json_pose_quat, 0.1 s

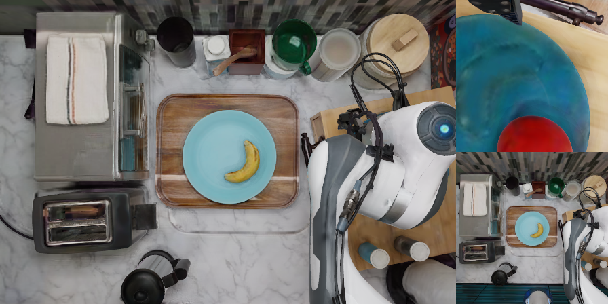R 548 -221 222, 0 0 -100, 89 47 0, 88. Camera 499 49 1082, 4 0 -100, -1 -100 0
{"arm": {"position": [0.548, -0.221, 0.222], "rotation": [0.001, -0.517, -0.856, 0.001], "gripper": 0.088}}

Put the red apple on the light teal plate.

{"arm": {"position": [0.555, -0.249, 0.232], "rotation": [0.001, -0.543, -0.840, 0.000]}}
